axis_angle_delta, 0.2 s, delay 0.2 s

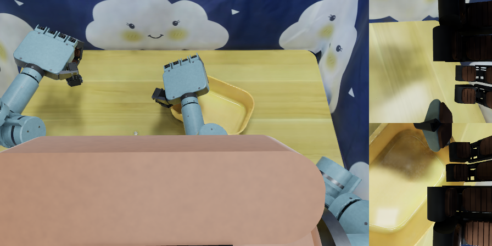R 497 -17 87, 8 -20 -98, -96 23 -12, 8, tips -69 -81 99, -69 -100 105, -45 -105 99, -14 -82 62, 5 -92 52. L 508 274 167, 2 15 -99, 100 9 4, 21, tips -72 82 101, -70 109 105, -48 122 106, -12 82 60, 8 91 52. Camera 8 -14 846, 44 -2 -90, -1 -100 1

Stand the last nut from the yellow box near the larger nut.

right position: 0.1 0.8 0.0; rotation: 0.26 0.05 0.96 1.8; gripper: 0.7; thumb: 0.0 0.1 0.1; ring: 0.0 0.0 0.0; little: 0.0 0.0 0.0
left position: 0.0 0.0 0.0; gripper: 2.1; thumb: 0.0 0.0 0.0; index: 0.0 -0.1 0.0; middle: 0.0 0.0 0.0; ring: 0.0 0.0 0.1; little: 0.0 0.0 0.0
